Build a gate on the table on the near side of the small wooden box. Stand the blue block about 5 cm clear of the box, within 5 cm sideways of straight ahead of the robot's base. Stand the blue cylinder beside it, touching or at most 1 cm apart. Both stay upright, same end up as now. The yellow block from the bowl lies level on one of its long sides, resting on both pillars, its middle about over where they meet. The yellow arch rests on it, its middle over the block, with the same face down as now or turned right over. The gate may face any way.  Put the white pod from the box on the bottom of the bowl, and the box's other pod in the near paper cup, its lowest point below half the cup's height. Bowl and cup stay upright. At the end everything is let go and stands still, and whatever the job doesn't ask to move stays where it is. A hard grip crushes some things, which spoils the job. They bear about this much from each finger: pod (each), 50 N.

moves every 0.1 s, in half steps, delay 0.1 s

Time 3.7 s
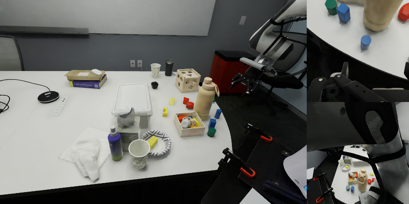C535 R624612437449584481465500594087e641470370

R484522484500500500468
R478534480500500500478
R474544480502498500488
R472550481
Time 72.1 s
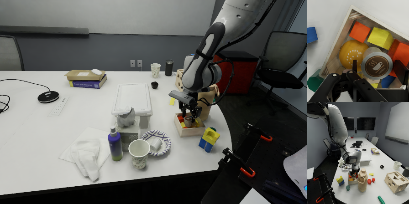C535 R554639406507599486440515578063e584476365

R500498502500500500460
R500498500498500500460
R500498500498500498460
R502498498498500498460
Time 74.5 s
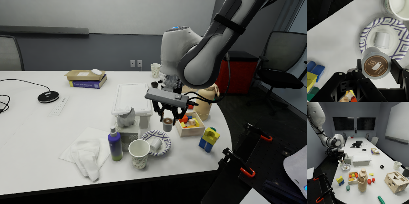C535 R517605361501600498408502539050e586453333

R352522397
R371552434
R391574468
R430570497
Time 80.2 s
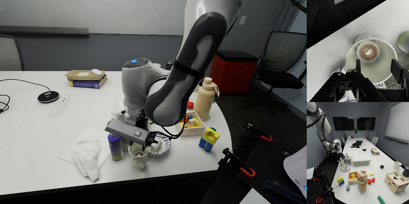C535 R489623346499600501408499538053e564470332

R516356492
R522390490
R526428488
R526462486
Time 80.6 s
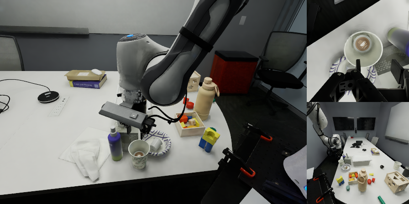C535 R488607347499600502408498539053e571462330

R524482486494498498500
R516488490
R508488496
R502490500
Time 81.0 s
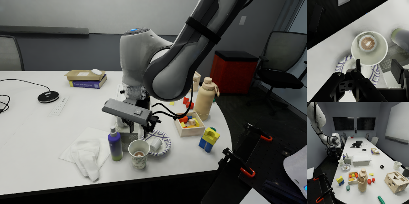C535 R491605345500600500408500539053e574459330

R498492500
R498496500
hold
hold
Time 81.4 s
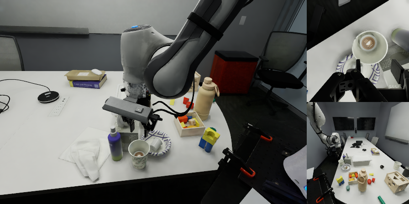C535 R491604345500600499408500538053e575458329

hold
hold
hold
hold
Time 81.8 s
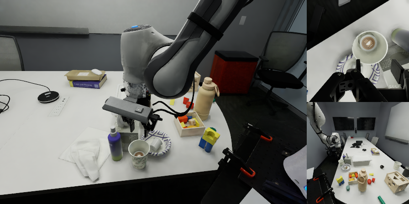C535 R491604345500600499408500538053e575458329

hold
hold
hold
hold
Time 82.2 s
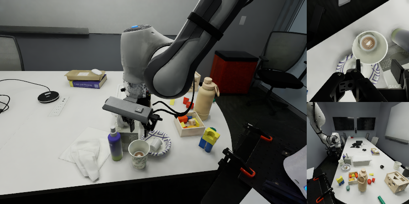C535 R491604345500600499408500538053e575458329

hold
hold
hold
hold
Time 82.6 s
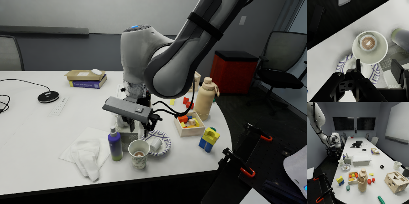C535 R491604345500600499408500538053e575458329

hold
hold
hold
hold
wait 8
done
